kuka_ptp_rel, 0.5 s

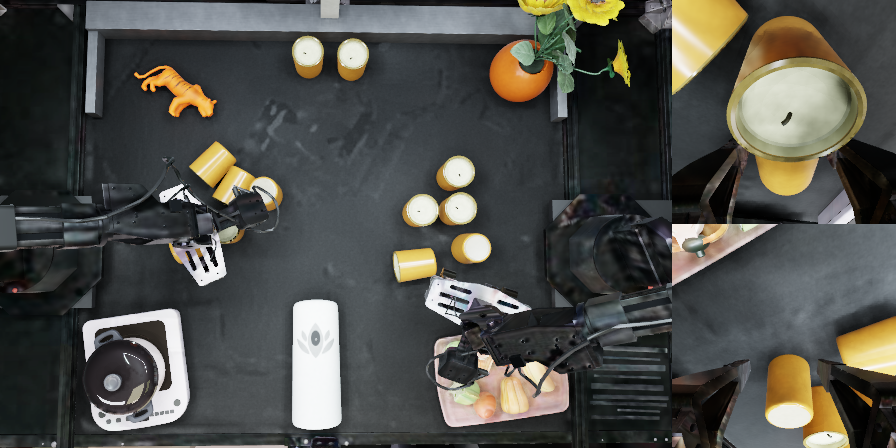R joints 22 -1 41 -14 62 -40, -47 -229 52, 26 -10 -96, 30 95 -2, 55. L joints 7 4 42 -5 54 -14, 18 215 29, -7 15 -99, -91 -42 0, 54. Camera -9 6 856, 7 -3 -100, 0 -100 3

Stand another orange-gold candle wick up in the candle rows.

R: PTP_REL {A1 0.52, A2 0.95, A3 1.20, A4 -0.89, A5 -2.35, A6 -0.01}
L: PTP_REL {A1 -0.02, A2 0.29, A3 -0.11, A4 0.01, A5 -0.01, A6 -0.21}
L: GRIP(14.5)
